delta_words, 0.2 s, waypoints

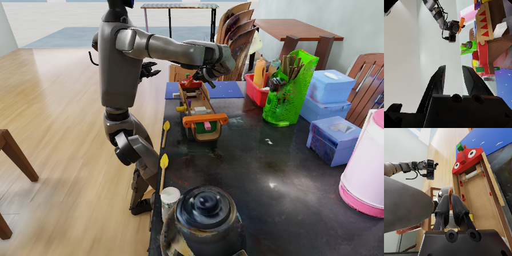R 10 331 887, -59 44 67, 64 76 6, 4. L -156 350 1055, 81 -31 -50, 41 90 11, 32. Camera 519, 0 54 84, 100 0 0

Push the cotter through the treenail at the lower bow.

R left 8 up 17 away 42 tipaway 14 ccw 2 tipright 2 close 4 L right 0 close 1
